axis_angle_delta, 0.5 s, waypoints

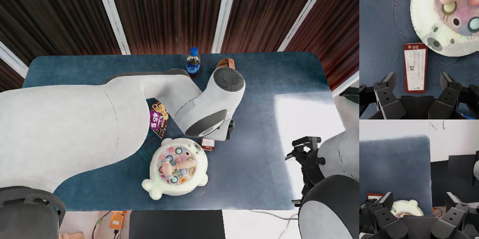R 335 -251 310, 0 1 -100, -100 3 0, 85. L 534 -97 88, 3 0 -100, 14 99 1, 72. Camera 263 -7 767, 42 3 -91, 4 -100 -1

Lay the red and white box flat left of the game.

left position: 0.9 -0.5 -0.6; rotation: 0.05 0.88 -0.47 1.7; gripper: 7.2
